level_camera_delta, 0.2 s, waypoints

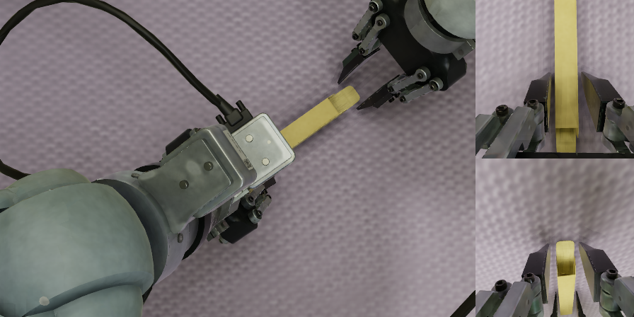R 105 694 127, -34 91 -25, 59 0 -81, 28. L 19 693 63, 38 88 28, 58 0 -81, 27. Camera 706, 0 100 9, 100 0 0

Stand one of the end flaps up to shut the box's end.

R501503500500500500493 L499502500499500500495
